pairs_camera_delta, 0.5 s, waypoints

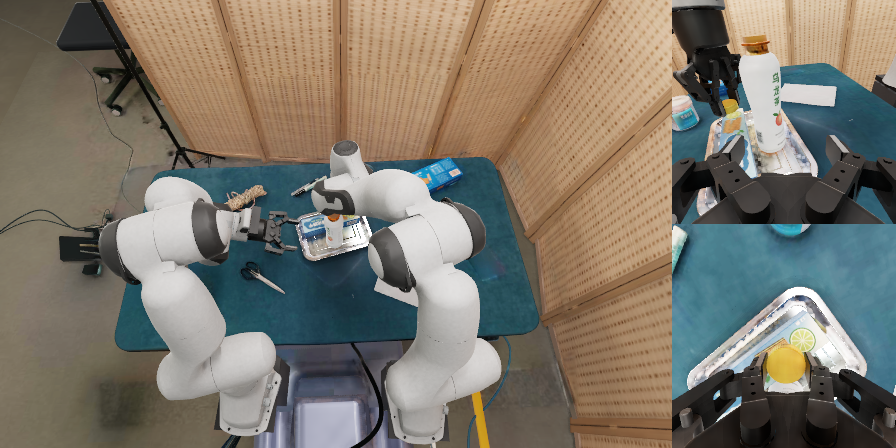R 28 -53 1281, 1 48 88, 92 33 -19, 38. L -133 38 1205, 95 15 26, -4 92 -40, 85. Camera 1203, -1 -47 -88

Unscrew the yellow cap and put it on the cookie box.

R: position x=+1 y=+13 z=+26 rotation rx=+0.2 ry=+0.2 rz=-0.1 grip=-37 | L: position x=-69 y=+29 z=-5 rotation rx=+4.0 ry=-10.0 rz=+15.9 grip=-1
